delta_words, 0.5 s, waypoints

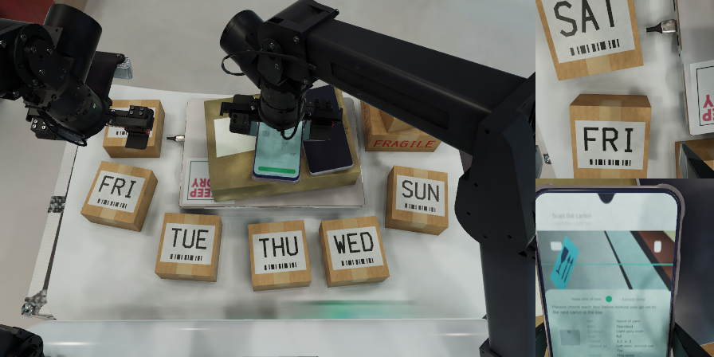R 19 577 347, 0 99 16, 100 1 -10, 74. L -240 562 329, 3 98 19, 99 -1 -12, 87. Camera 704, 0 91 42, 100 0 0

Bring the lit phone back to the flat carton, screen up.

R left 60 down 33 away 23 tipaway 1 cw 1 tipright 1 close 15 L right 0 open 1
